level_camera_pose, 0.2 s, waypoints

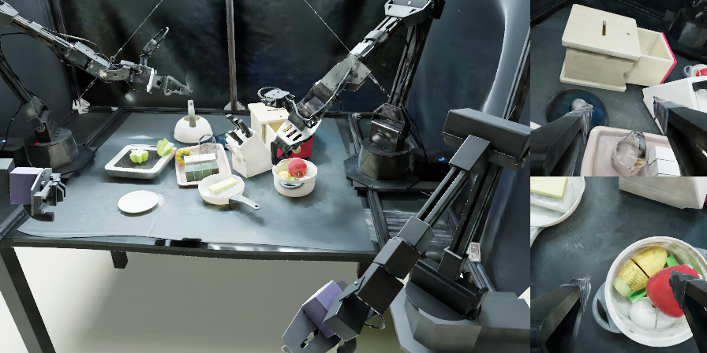R 44 490 922, -41 86 32, 57 -3 82, 59. L -225 404 1153, 93 31 20, 30 -30 -91, 47. Camera 598, 0 51 86, 100 0 0
R511623480459586532557497582059 L444601538593531520530470409047

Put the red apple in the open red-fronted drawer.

R512622481458587526542493591059 L449601533592537514527468409046
